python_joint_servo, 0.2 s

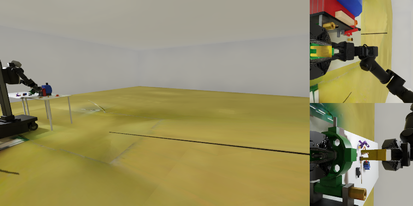R joints -14 -43 53 -86 -27 -20 46, 316 -12 122, 5 97 -26, 100 -5 0, 14. L joints -12 58 -38 -110 35 0 -53, 320 49 236, -6 -95 -30, -100 6 1, 25. Camera -1644 -3842 562, 90 38 -21, 39 -92 0
right.servo_j([-0.249, -0.758, 0.922, -1.493, -0.473, -0.357, 0.807])
right.gripper.move(0.014)
left.servo_j([-0.202, 1.017, -0.656, -1.926, 0.610, -0.007, -0.928])
left.gripper.move(0.025)

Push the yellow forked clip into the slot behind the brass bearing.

right.gripper.move(0.000)
left.servo_j([-0.197, 0.954, -0.681, -1.830, 0.578, -0.068, -0.959])
left.gripper.move(0.000)
